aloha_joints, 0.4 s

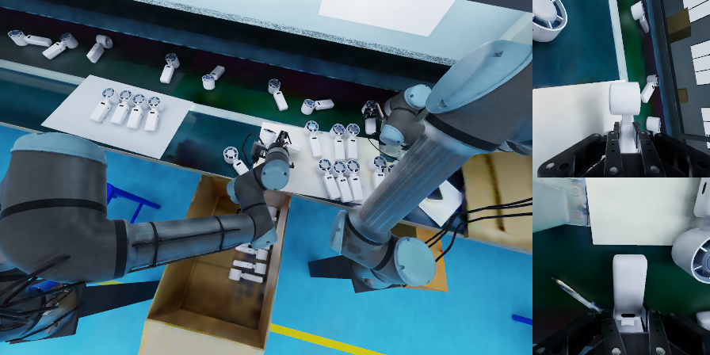R joints 56 -64 120 -174 -81 -17, 611 -705 50, 48 -12 -87, 24 97 0, 42. L joints 11 -37 74 -158 -45 51, 480 -244 93, 77 -22 -60, 52 -33 79, 24. Camera 19 -95 769, 41 -11 -90, -12 -99 6
[0.201, -0.653, 1.299, -2.761, -0.783, 0.891, 0.28, 0.985, -1.121, 2.095, -3.038, -1.406, -0.297, 0.48]

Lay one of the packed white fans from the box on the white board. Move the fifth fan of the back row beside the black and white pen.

[0.292, -0.450, 1.078, -2.930, -0.702, 1.088, 0.00, 0.985, -1.121, 2.095, -3.038, -1.406, -0.297, 0.01]
